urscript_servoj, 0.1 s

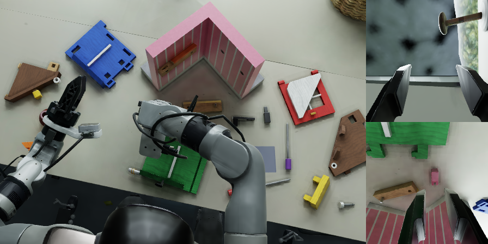R joints -102 -9 100 29 -6 -11 63, 310 58 59, 27 -1 -96, 7 100 1, 21. L joints 4 73 -23 -10 37 11 43, 319 233 168, 92 -29 27, 33 17 -93, 56. Camera 77 -32 936, 25 5 -97, 20 -98 0
servoj([-1.7811, -0.1629, 1.7473, 0.5062, -0.0996, -0.1884, 1.1024]) # right
rq_move(189) # right
servoj([0.0765, 1.2788, -0.3952, -0.1779, 0.6457, 0.1963, 0.7582]) # left
rq_move(83) # left

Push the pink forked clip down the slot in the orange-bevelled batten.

servoj([-1.7674, -0.1174, 1.7626, 0.5984, -0.1112, -0.2719, 1.0882]) # right
rq_move(190) # right
rq_move(79) # left
